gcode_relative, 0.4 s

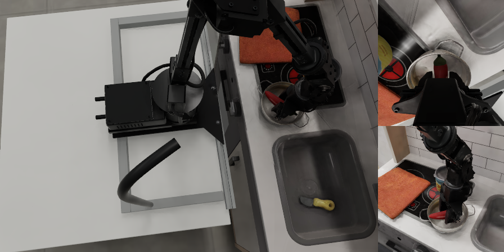R 222 -27 75, -13 9 -99, -64 -77 1, 30. Camera -6 -230 695, 3 27 -96, 99 -12 0

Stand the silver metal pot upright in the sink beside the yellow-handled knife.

G91 G1 X-20.1 Y-16.0 Z27.0 A3.2 B-8.0 C0.1 S31.8
